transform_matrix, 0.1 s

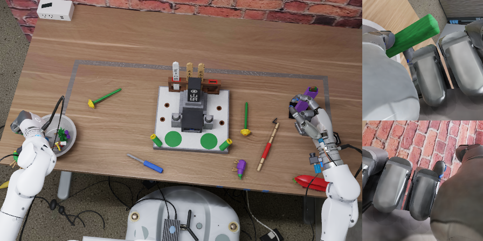R 505 -296 318, 37 90 24, -90 28 34, 23, tips -23 -147 238, -20 -176 238, -2 -142 143, 18 -144 136, 36 -150 126. L 394 548 143, -9 67 -74, 96 24 10, 14, tips -42 152 228, -43 174 229, -14 143 136, 7 145 130, 26 152 122. Camera -9 -10 1352, 38 4 -92, 10 -100 0
right matrix: -0.237 -0.899 0.369 0.505 0.338 0.280 0.899 -0.296 -0.911 0.338 0.237 0.318; gripper: 0.023; thumb: -0.023 -0.147 0.238; index: -0.020 -0.176 0.238; middle: -0.002 -0.142 0.143; ring: 0.018 -0.144 0.136; little: 0.036 -0.150 0.126
left matrix: -0.246 0.965 -0.093 0.394 0.702 0.244 0.669 0.548 0.669 0.099 -0.737 0.143; gripper: 0.014; thumb: -0.042 0.152 0.228; index: -0.043 0.174 0.229; middle: -0.014 0.143 0.136; ring: 0.007 0.145 0.130; little: 0.026 0.152 0.122

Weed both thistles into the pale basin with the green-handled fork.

right matrix: -0.237 -0.899 0.369 0.505 0.337 0.280 0.899 -0.296 -0.911 0.338 0.237 0.318; gripper: 0.024; thumb: -0.023 -0.148 0.238; index: -0.020 -0.175 0.238
left matrix: -0.310 0.947 -0.082 0.394 0.734 0.293 0.612 0.537 0.604 0.129 -0.786 0.161; gripper: 0.000; thumb: -0.042 0.151 0.228; index: -0.043 0.175 0.230
